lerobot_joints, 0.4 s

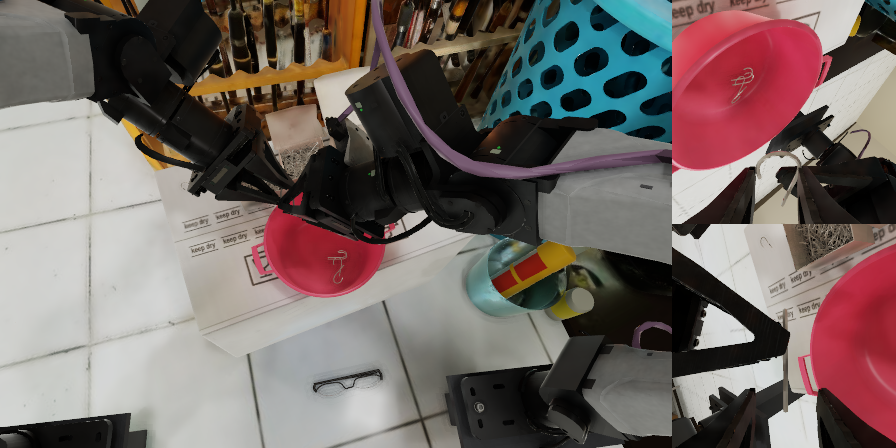R joints 42 80 47 -16 -20 60, 232 -22 148, 23 68 -70, -8 -70 -71, 31. L joints -31 109 80 -49 48 -47, 265 1 141, -28 -71 -65, 29 -70 65, 22. Camera 25 -19 539, 42 -10 -90, -11 -99 6
{"right_j1.pos": 42.2, "right_j2.pos": 79.7, "right_j3.pos": 47.0, "right_j4.pos": -15.6, "right_j5.pos": -20.1, "right_j6.pos": 60.3, "right_grip.pos": 35, "left_j1.pos": -31.3, "left_j2.pos": 109.1, "left_j3.pos": 79.6, "left_j4.pos": -48.7, "left_j5.pos": 48.5, "left_j6.pos": -47.4, "left_grip.pos": 24}

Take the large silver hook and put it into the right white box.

{"right_j1.pos": 42.5, "right_j2.pos": 80.0, "right_j3.pos": 47.0, "right_j4.pos": -14.6, "right_j5.pos": -18.8, "right_j6.pos": 60.7, "right_grip.pos": 34, "left_j1.pos": -31.3, "left_j2.pos": 109.1, "left_j3.pos": 79.6, "left_j4.pos": -48.7, "left_j5.pos": 48.5, "left_j6.pos": -47.4, "left_grip.pos": 18}
